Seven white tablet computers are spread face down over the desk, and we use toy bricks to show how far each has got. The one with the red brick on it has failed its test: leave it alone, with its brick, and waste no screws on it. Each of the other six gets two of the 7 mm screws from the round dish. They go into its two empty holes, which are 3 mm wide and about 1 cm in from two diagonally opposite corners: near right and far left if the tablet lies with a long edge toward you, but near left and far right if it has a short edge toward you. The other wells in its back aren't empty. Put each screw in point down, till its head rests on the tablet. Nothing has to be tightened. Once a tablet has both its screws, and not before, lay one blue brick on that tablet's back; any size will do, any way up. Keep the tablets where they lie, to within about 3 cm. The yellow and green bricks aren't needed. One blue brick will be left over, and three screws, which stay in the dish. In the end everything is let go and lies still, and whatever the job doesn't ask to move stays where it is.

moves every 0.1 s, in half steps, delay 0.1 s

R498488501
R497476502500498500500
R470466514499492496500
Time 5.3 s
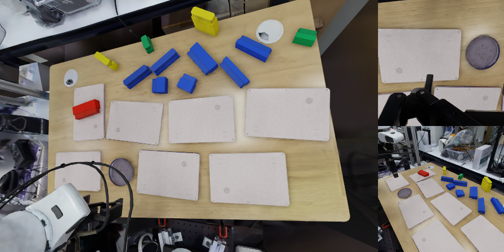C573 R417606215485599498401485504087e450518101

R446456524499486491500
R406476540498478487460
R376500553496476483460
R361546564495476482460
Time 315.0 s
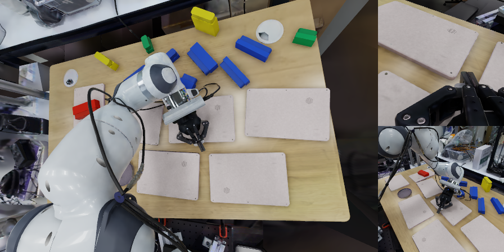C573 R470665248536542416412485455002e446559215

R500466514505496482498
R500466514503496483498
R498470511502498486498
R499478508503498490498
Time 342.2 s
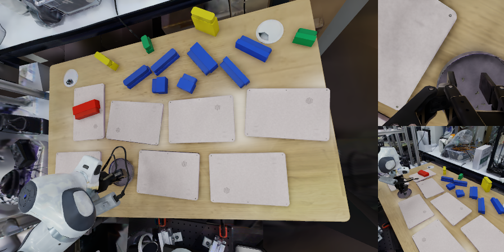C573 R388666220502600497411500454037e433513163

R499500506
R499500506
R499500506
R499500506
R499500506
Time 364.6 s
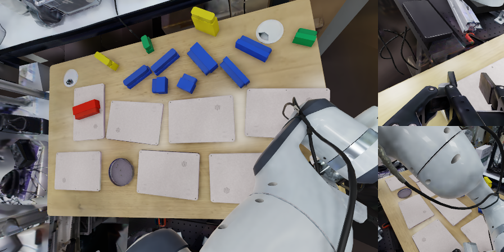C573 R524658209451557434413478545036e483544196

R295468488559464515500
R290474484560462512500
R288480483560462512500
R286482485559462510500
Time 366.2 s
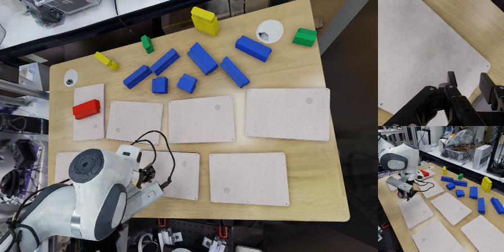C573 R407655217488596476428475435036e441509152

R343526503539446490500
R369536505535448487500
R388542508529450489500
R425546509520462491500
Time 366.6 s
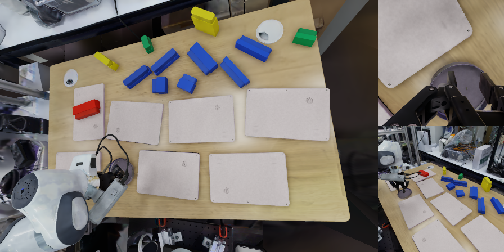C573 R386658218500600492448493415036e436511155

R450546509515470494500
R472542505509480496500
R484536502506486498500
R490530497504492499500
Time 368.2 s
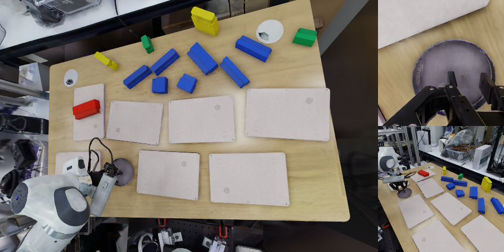C573 R381666219503600498459499409036e432514165

hold
R503496500
R501496502
R501496502
R501496502
R501496502
R501496502
R501496502
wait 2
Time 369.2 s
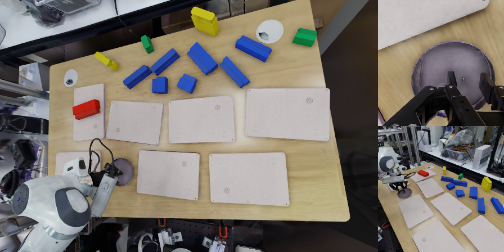C573 R381666219503600498459499409036e432514165

hold
hold
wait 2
R500502497500500500479
R502502499500500500479
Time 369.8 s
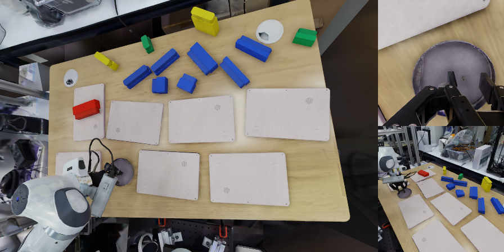C573 R381666219503600498459500409033e432514165

R502504499500500500483
R500504500500500500493
R498508501
R497510502
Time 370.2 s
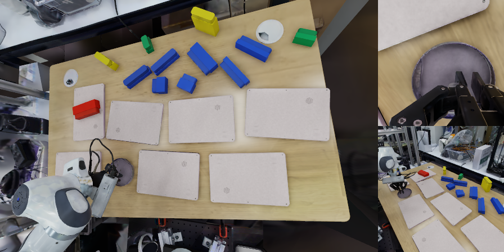C573 R382666219503600498459500409016e432514165

R496514501
R496520501
R493522500
R490526500
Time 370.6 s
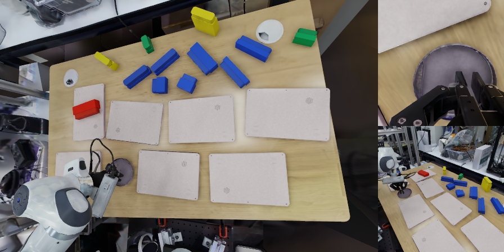C573 R382667219504600499459501409016e432514165

R488526501
R488526501
R488524501
R488524501
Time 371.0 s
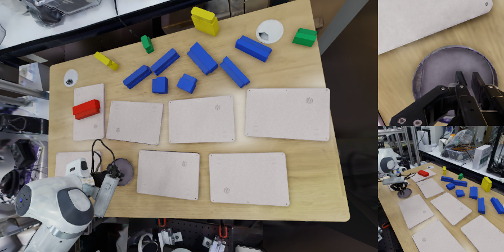C573 R383668219504600499459501409016e432514166

R487522502
R487520502
R487520502
R488518504
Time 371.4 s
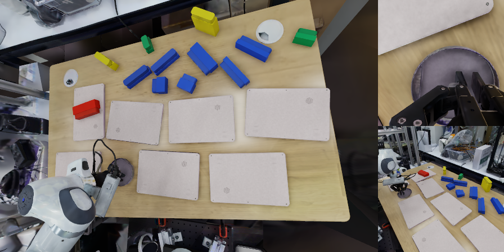C573 R383669218504600499459501409016e432515167

R488518504
R488518504
R487520502
R488518504
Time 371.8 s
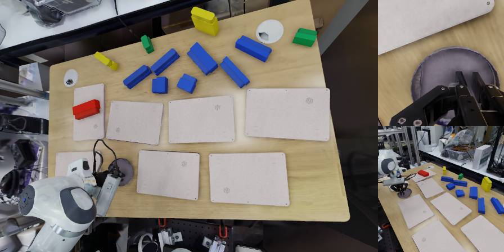C573 R382670218504600499459501409016e431515168

R491516504498500501494
R492510506498500501494
R492508506
R492504506
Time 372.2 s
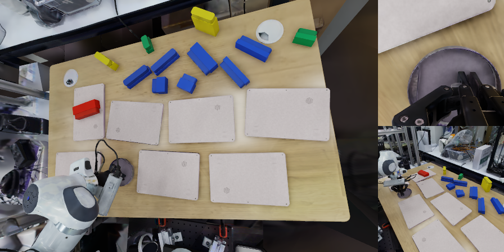C573 R382672218504600498459500409009e431516170

R493504505
R493504505
R493504505
R493504505
R495502503
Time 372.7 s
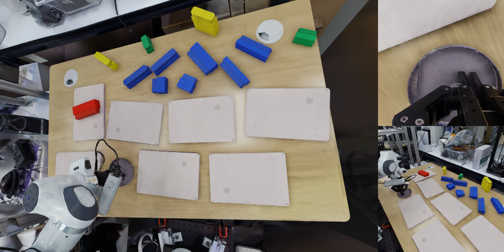C573 R381672219503600498459500409009e431516171

R497502502
hold
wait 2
R500502500500500500490
R500502500500500500490
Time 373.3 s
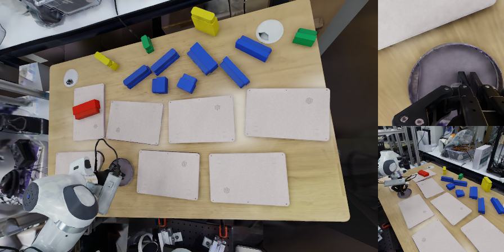C573 R381672219503600498459500409005e431517171

R500502500500500500493
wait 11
R503488500
R503476500500504500498
R511456505503516505498
R517436507504528509498
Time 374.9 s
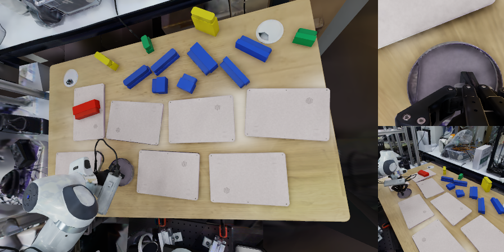C573 R381672219503600498457499410002e431516170

R539422517506544515498
R560414519508552519498
R586420525509560520498
R603428528509562523498
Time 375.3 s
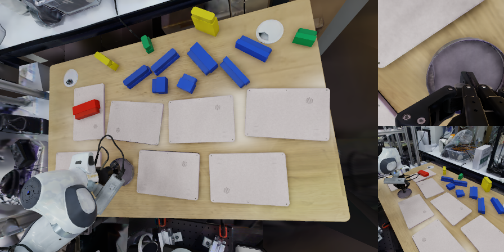C573 R387663226491600500431494428002e435513163

R616438533507564524498
R624444537504564527498
R629450544502566528498
R631454550499568530498
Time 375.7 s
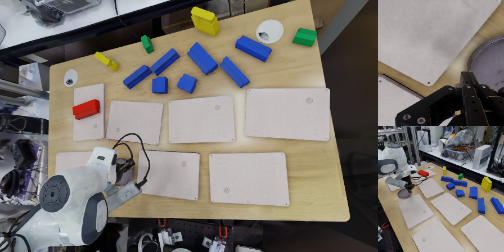C573 R406658235480598507410484458002e440511157

R630458553494568533498
R627462555491566536498
R621462561489564540498
R616462570488564542498
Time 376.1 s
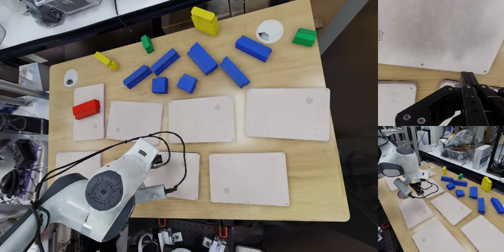C573 R430655244470595512405470495002e445510158

R613466577485562545498
R612472583483562546498
R612480590482562547498
R611484595479562547498
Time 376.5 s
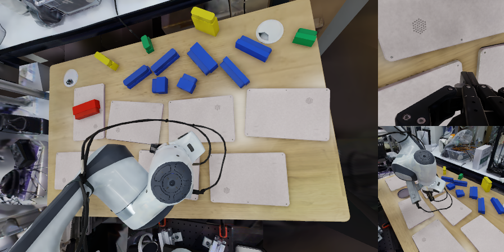C573 R449652253459590516414456526002e451512163

R608486598477560548498
R607486603476558549498
R607486606474558550498
R606486609472556551498
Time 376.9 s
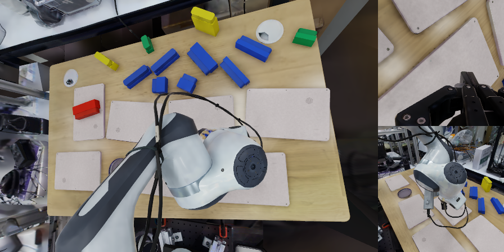C573 R471652264448583520437447557002e459518176

R606488612471556552498
R604488613469554554498
R602488614468552555498
R601488615468550555498
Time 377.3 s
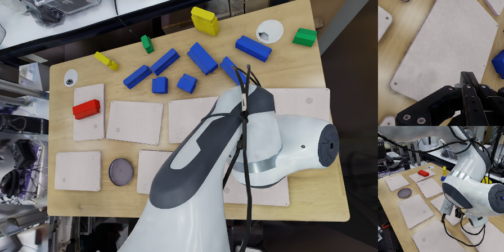C573 R493654276436573524475451583002e471531190

R598488615466548556498
R596486611467546557498
R589488609465542559498
R585488604465540559498
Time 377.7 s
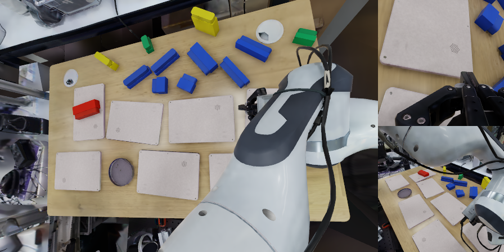C573 R508656285428564527504466594002e483546199

R570488595468536555498
R557488587471532552498
R534484576478524545498
R523478567483518539498
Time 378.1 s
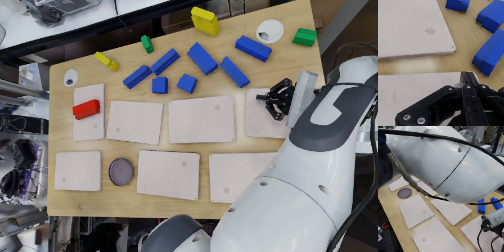C573 R520662293422555529529490595002e495566202

R509472557493512532498
R501464550498508526498
R496458542503506522498
R492454537505504518498
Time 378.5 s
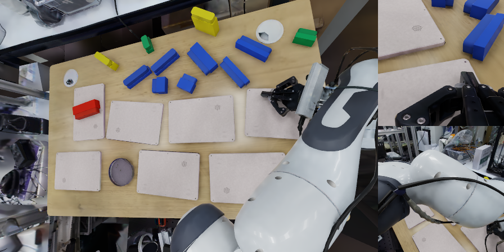C573 R523667296419551529535501594002e500578202

R490448534509502516498
R489446532510502515498
R489442532513500515498
R489438530515500514498
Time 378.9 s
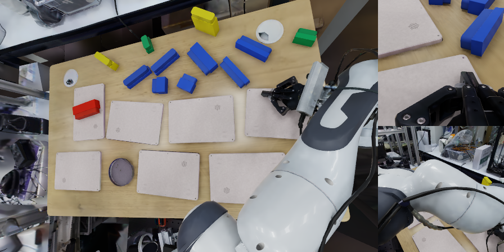C573 R523668296418550529535503594002e501582202

R489438530515500514498
R488438528514502512498
R488438528514502512498
R491448521510502510498
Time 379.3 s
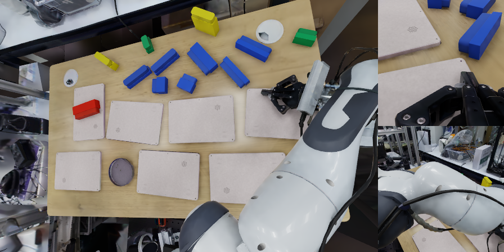C573 R522665298417547531536501593002e501583202

R494462512506500508498
R496478505
R498490501
hold
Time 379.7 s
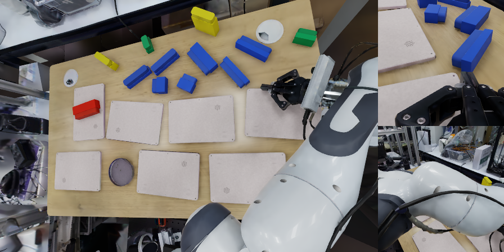C573 R522660300416543532536500593002e502583201

hold
R497502500
R497504500
R497504500
R499504498
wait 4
R486504500
R474504501
R462506502
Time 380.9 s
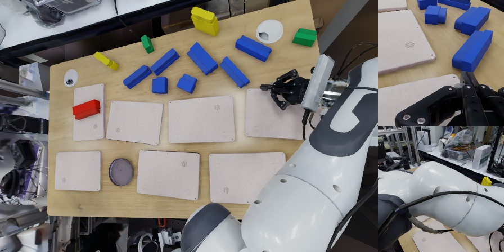C573 R520661300415543531535501594002e501583202

R456504504
R459502507504502495498
R463502507504502495498
R472504502505504494498
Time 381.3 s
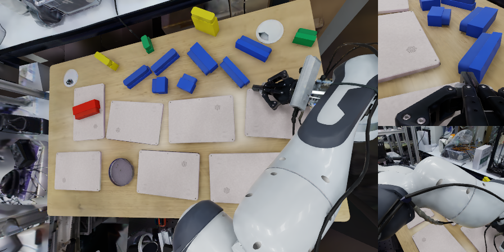C573 R513663301415543530534503594002e498580204

R481506501507504495498
R490506500507504495498
R496508501505504497498
R500506500505504497498
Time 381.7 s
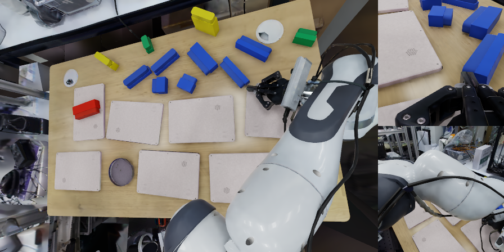C573 R511665301415543530535503594002e497577205

R502506503505502497498
R503504505507502495498
R503504505507502495498
R505506507507502495498
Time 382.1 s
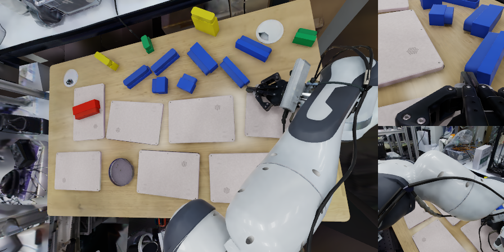C573 R510666300415543530535503594002e497577205

R505506507507502495498
R505506507507502495498
R505506507507502495498
R505506507507502495498
R503508508507502495498
R503508508507502495498
R502506506
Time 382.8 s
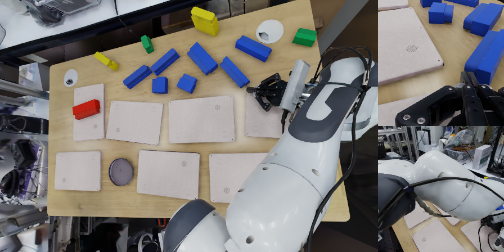C573 R510667300415543531535502594002e497577205

R503504505
R503504505
R502502503
hold
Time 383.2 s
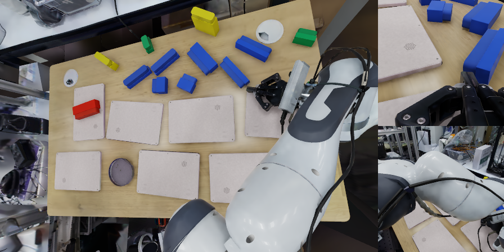C573 R511668301416544532536500593002e497577205

R500500500
hold
R499500498
hold
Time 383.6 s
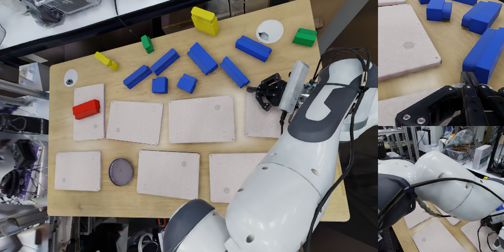C573 R511668301416544532536500593002e497578204

hold
R500500500
hold
hold
R500500500
hold
R500502500
hold
R500504500
hold
R500504500
R502504499
R502504499
R502504499
R502504499
R502504499
R502504499
R502504499
R502504499
R502504499
R502504499
R502504499
R502504499
R502504499
R502504499
R502504499
R502504499
R500502500
R499502498
hold
hold
R499504498
R502504499
R502504499
R502504499
R502504499
R499504498
R499504498
R499504498
R499504498
R499504498
R499504498
R499504498
R499504498
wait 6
R499498498
R499492498
R499488498
R499484498
R503478498
R509472499
R522464497
R534458496
R534458496
R537456496
R529456496
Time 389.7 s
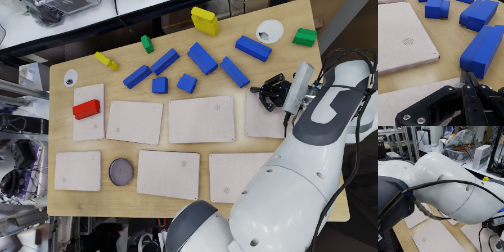C573 R515667300417544534537498593002e498578204

R524458500
R516462501495496503498
R514464502495496503498
R514464502495496503498
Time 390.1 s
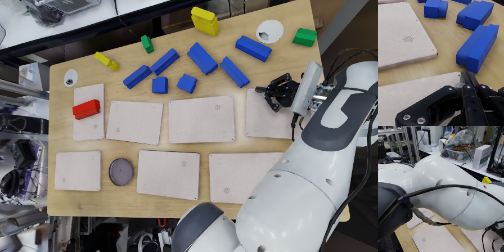C573 R518666300417544534537498593002e500580203

R517464500
R514464500
R514464500
R513464501
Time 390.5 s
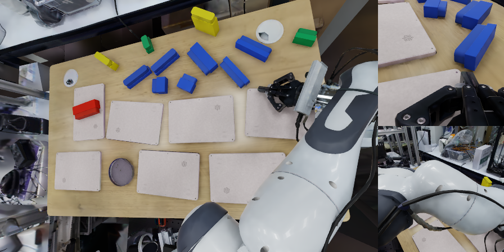C573 R521665300417544534537498593002e501582202

R508464501
R504466502
R501466502
R498468501
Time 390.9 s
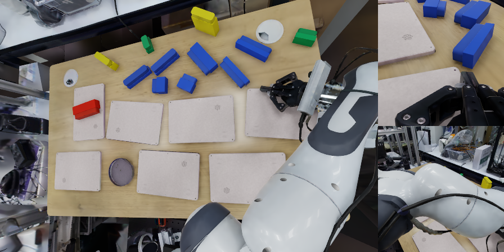C573 R522664300416543533536499593002e502583201

R500472500
R500480500
R502490499
R500496497
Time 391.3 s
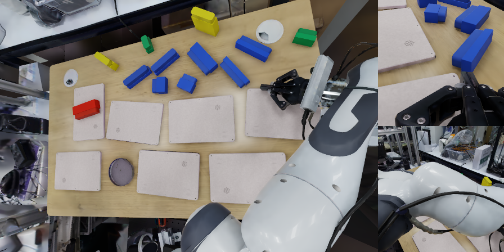C573 R522661300416543532535500594002e502583201

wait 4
R486502500
R474502501
R461504503
R451504507
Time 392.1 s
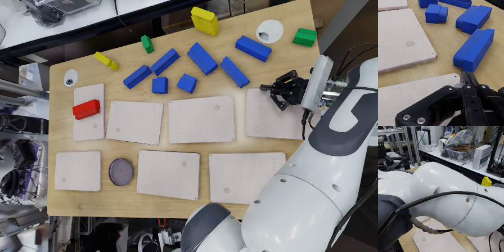C573 R519662299415543530535502594002e501582202

R451504510
R454504511505504497498
R464506508505504497498
R473506507505504497498
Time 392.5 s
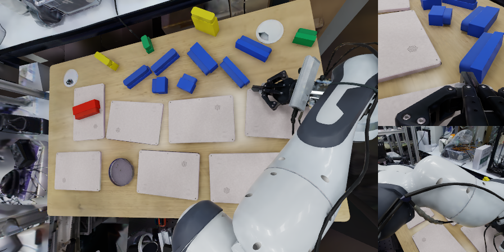C573 R514663300415543529534503594002e499580204

R482508505505506497498
R487510506506506498498
R491508509506506498498
R494508509508504497498
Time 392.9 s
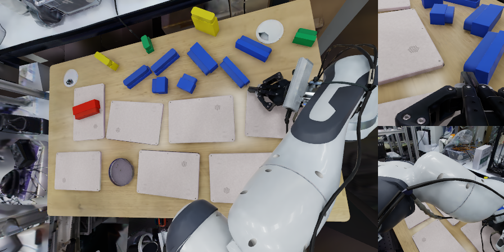C573 R512665299415543529534503594002e497578204

R495504511508504497498
R495504513508504497498
R495504513506504498498
R495506513506504498498
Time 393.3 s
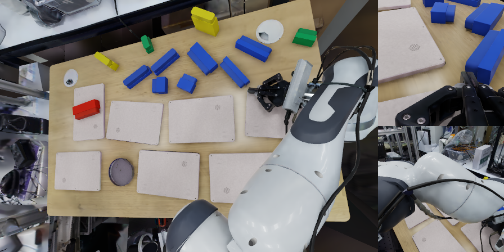C573 R512666299415543529534503594002e497578204

R495506513506504498498
R495508513506504498498
R495508513506504498498
R495510513506504498498
R496510515508504497498
R496510515508504497498
R496510515508504497498
R496510515506504498498
R496508512504504499498
R497504510
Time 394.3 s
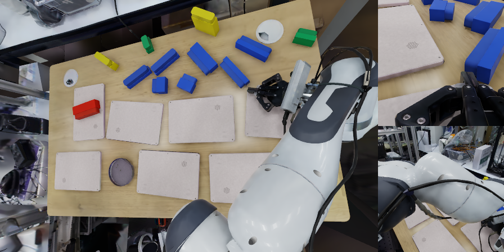C573 R511668300415544531534501594002e497578204

R499502506
hold
hold
hold
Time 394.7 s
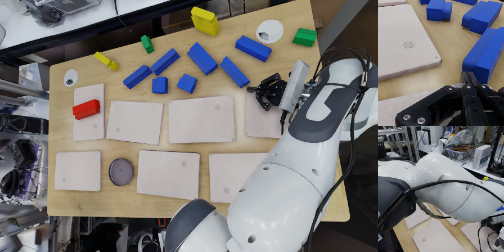C573 R511668301416543532535500593002e497578205

R502500499
hold
hold
hold
R502502499
hold
R502504499
R502504499
R502504499
R502504499
R502504499
R502506499
R502506499
R502504499
R502504499
R502504499
R502504499
R502504499
R502504499
R502504499
R502504499
R500504500
R500504500
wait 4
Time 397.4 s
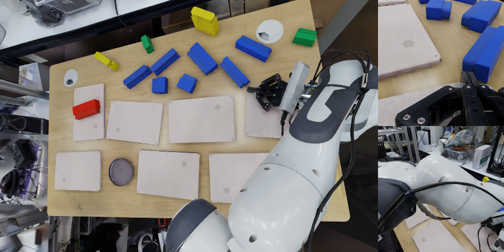C573 R511669301416543532536500593002e497579204

hold
R502498499499500498514
R502494499499500498508
R503492498499500498513
R504492499
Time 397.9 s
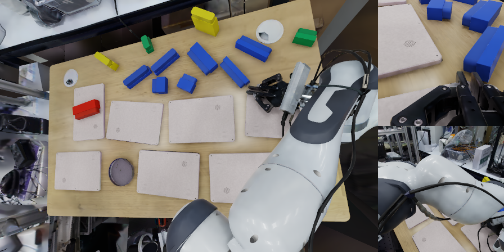C573 R511669300416543532536500593013e497579204

R504490499500500497524
R506490501500500497519
R504490499500500497516
R503490500499500498507
